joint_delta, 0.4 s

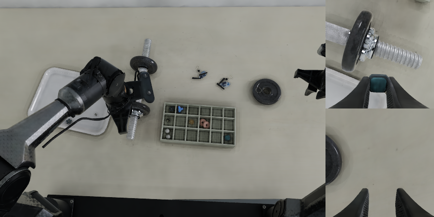R joints -20 108 -78 2 62 -2, 347 -423 106, 3 -1 -100, -33 -94 0, 26. L joints -35 95 -68 0 63 46, 269 122 137, 5 -4 -100, -98 -19 -4, 17. Camera 0 2 855, 36 2 -93, 3 -100 -1

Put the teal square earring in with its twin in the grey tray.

R500500500500500500499 L314612336509513309495
